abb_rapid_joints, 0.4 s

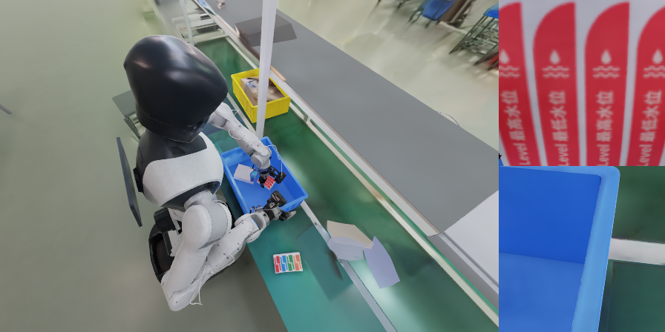R joints -128 -68 94 -138 -73 6 14, 358 -244 219, 97 13 -22, 13 -99 -1, 120. L joints 18 -76 8 -79 22 5 -56, 391 -26 33, 11 -22 -97, -90 -43 0, 86. Camera 50 -426 1054, 25 46 -85, 88 -47 0
T_ROB_R: MoveAbsJ [-128.0,-68.4,94.1,-138.1,-72.8,6.0,13.6], vmax, fine, tool0;
T_ROB_R: g_MoveTo 120.2;
T_ROB_L: MoveAbsJ [17.5,-76.3,7.8,-79.1,21.6,5.1,-56.3], vmax, fine, tool0;
T_ROB_L: g_MoveTo 85.7;

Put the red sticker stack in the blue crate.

T_ROB_L: MoveAbsJ [18.5,-77.2,8.4,-77.3,22.0,4.1,-55.4], vmax, fine, tool0;
T_ROB_L: g_MoveTo 98.1;
